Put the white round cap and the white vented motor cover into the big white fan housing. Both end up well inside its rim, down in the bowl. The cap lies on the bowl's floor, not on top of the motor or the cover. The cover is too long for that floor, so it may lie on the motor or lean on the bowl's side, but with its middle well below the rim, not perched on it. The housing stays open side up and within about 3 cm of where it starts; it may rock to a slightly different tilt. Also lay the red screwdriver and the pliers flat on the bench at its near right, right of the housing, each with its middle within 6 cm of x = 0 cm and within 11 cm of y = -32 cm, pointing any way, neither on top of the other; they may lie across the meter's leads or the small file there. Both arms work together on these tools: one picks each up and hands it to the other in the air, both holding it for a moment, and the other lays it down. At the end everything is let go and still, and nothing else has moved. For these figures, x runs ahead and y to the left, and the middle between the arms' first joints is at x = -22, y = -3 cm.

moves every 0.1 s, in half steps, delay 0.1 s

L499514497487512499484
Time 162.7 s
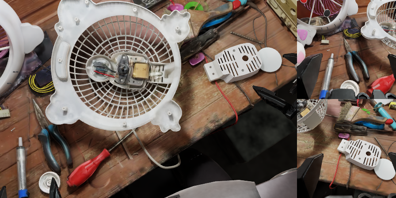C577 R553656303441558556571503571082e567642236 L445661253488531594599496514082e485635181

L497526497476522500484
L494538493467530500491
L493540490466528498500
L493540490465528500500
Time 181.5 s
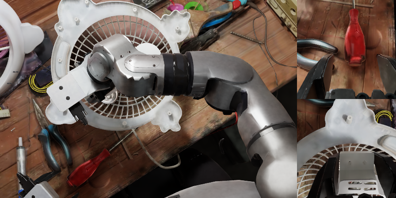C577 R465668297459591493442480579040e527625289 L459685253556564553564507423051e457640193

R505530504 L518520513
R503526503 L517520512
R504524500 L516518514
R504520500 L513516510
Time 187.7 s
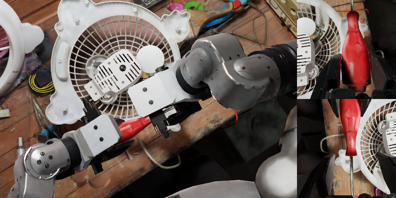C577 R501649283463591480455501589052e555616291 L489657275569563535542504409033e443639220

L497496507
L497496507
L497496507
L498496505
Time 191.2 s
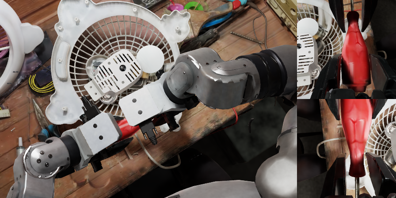C577 R497659282464591479454503589024e554620290 L489657276568563537543506410033e443639220

R500500500500500500485
R499500502500500500485
hold
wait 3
L501498498501500503539
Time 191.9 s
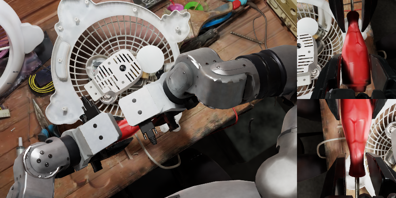C577 R497660282464591478454503589024e553620290 L489657276568564536543505410033e443639220

L501498498501502503539
L501500498499500502530
L498504499497500501511
L498504499
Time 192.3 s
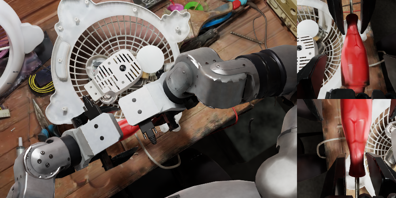C577 R497660282464591478454503589024e553620290 L489657276568563537542507410070e443639221

hold
hold
hold
R513500506 L481484489
R526498511 L465468480
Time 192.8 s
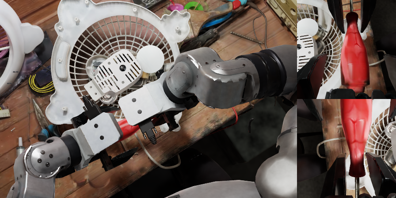C577 R497660282464591479454503589024e554620290 L488657276568564536543506410071e443639220

R540498518 L453474477503486499500
R545496522498502504490 L455488478504474495500
R555498529500506504490 L461512485504464495500
R560496533502512505490 L465522495507460499500
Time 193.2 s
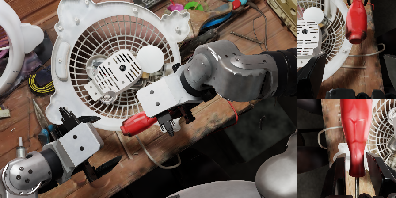C577 R506660285465591478456504590024e563616287 L481656271564565542552505415071e443638212

R562494537504514506490 L471532500506458501500
R562492537503514508490 L471536502508456501500
R562494539503516508490 L474534499508458501500
R561496540503516508490 L475534497506458501500
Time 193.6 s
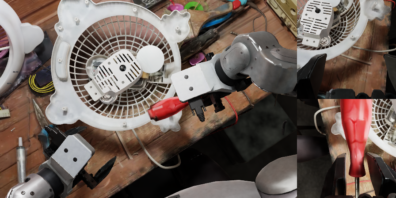C577 R519661291463591483465504594024e574611279 L476662270552563558572505431071e450640201

R559500544505518509490 L476532496505456502500
R559504549506520507490 L476532494504456502500
R557510550506520507490 L481530489504458502500e546498461
R554512551506520505490 L483526490504458500500e546496466
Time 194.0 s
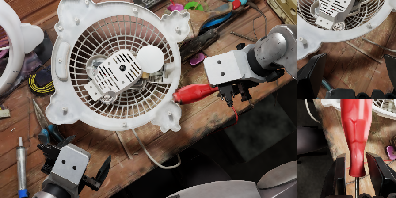C577 R530663297459590487476503597024e580606272 L471668269533562571588507453071e459641193

R555520549506522505490 L484526486503458497500
R557526550507522503490e507524485 L484524486503458497500
R554536551506524501490e502538490 L482526486503458497500
R553542552507524499490 L482526486503458497500
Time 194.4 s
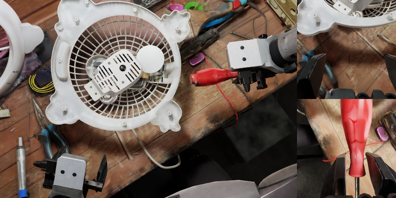C577 R539667305455589495489500599024e581607270 L467673267513561578597507478071e467641188

R553548552506524496490 L481526485503458497500
R550556549503524497490 L480526482502458495500
R546562545502524496490 L478526481502458495500
R544562539502522495490 L478526481503460493500
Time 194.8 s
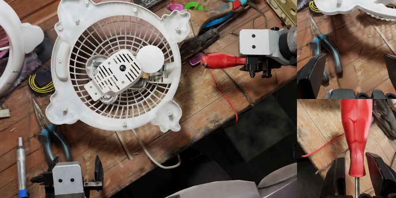C577 R546675314454589505503496600024e579616270 L462678265493559580600506505071e476641186

R536544523501514494490 L486518487502474495500
R531540518501512494490 L488516488502476495500
R526538516502510496490 L487516490502476495500
R521542516502510496490 L488518488502474495500
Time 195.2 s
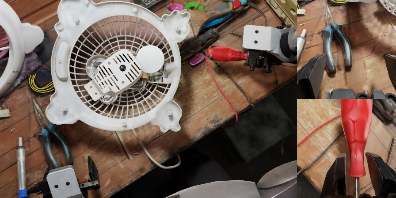C577 R550683319456589510511495599024e575622272 L458681263479558578597505522071e482641187

R522530510500508496490 L493514490502482495500
R516524503500504496490 L495514496502484495500
R512522499 L495514498502486495500
R506522496 L496514500502486495500
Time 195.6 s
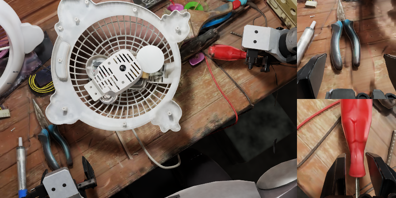C577 R552688321457590512515494599024e572625274 L455684262471558576594504533071e485642188

R508520497 L497512501502488495500
R508516497 L499512502502490495500
R506516496 L500510500502492495500
R506514496 L500510500502492496500
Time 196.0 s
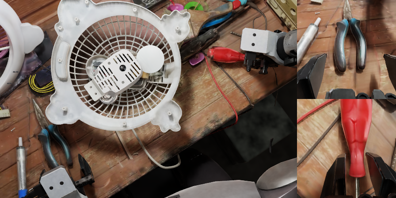C577 R552691321458590512515494599024e570627275 L453686263466557575592503539071e486643190

R506514496 L500510500502492496500
R505512498 L503508499502492496500
R505508498 L505504498500496496500
R506504496 L509502500
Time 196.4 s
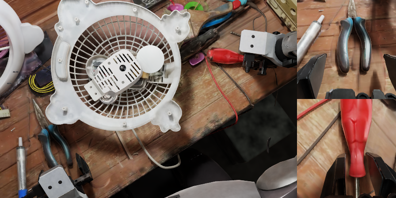C577 R552693321458590512515494599024e569628275 L452688263463557574590502543071e486644191

R506504496 L509500500
R506502496 L509498500
R506504496 L509498500
R505502498 L509498500
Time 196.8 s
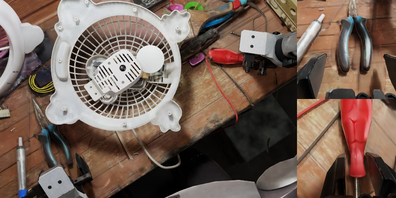C577 R552693321458590512515494599024e569628275 L452688263463557573590502544071e486644192

R505502498 L506500501
L504500500
hold
hold
